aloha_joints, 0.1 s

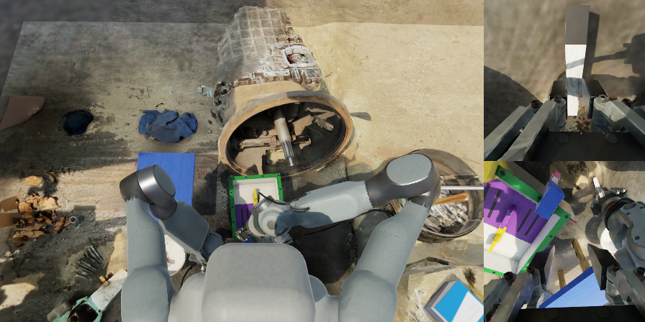R joints 28 60 -92 124 -52 21 -42, 274 34 301, 8 34 -94, -72 67 18, 40. L joints -8 -76 125 -95 122 -30 2, 174 152 20, -14 5 -99, 94 -29 -15, 16. Camera 7 17 1583, 38 1 -93, 2 -100 -1
[-0.146, -1.325, 2.185, -1.654, 2.126, -0.523, 0.027, 0.15, 0.493, 1.052, -1.605, 2.169, -0.906, 0.368, -0.727, 0.40]

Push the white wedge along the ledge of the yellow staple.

[-0.181, -1.316, 2.177, -1.699, 2.106, -0.548, 0.028, 0.00, 0.493, 1.052, -1.605, 2.169, -0.906, 0.367, -0.727, 0.40]
